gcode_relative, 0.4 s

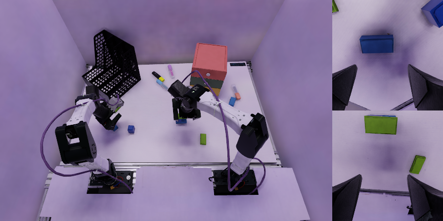R 256 -68 151, 34 3 -94, 8 -100 -1, 74. L 274 340 72, 21 -24 -95, -72 -70 2, 82. Camera -185 8 952, 52 2 -86, 0 -100 -2

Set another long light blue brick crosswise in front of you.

T1 G91 G1 X-0.1 Y-0.3 Z-0.1 A-0.1 B-0.1 C0.0 S73.9
T2 G91 G1 X5.0 Y1.3 Z-8.2 A0.1 B0.1 C0.3 S82.1
